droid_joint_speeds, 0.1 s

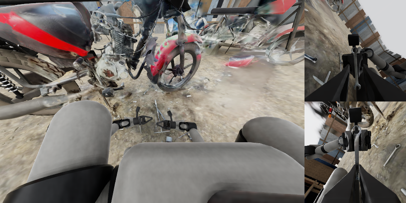R joints 18 11 -4 -98 13 43 -83, 399 22 157, 5 100 6, 55 2 -83, 6. L joints -5 40 -31 -78 59 17 -75, 432 72 181, 13 -99 10, -58 1 81, 25. Torso joints 31. Base. Camera 63 60 747, 70 0 -72, 0 -100 0

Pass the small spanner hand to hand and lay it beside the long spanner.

[-0.02, 0.01, 0.00, 0.00, 0.00, -0.02, 0.00, 1.00, 0.00, 0.00, 0.00, 0.00, 0.00, 0.00, 0.01, 0.71, 0.000, 0.000, 0.000, 0.00]
